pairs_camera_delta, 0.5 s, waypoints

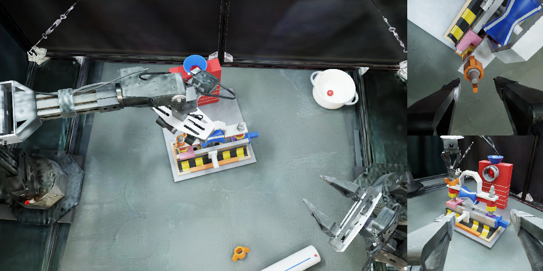R 242 119 728, -77 -61 19, 64 -73 24, 59. L -53 1 819, 2 36 93, 82 52 -22, 36. Camera 943, 0 -36 -93

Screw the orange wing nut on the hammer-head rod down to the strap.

R: position x=+0 y=+0 z=+0 rotation rx=-0.1 ry=+0.0 rz=+0.1 grip=+1 | L: position x=-2 y=+7 z=+20 rotation rx=+0.3 ry=-0.7 rz=-0.3 grip=+1
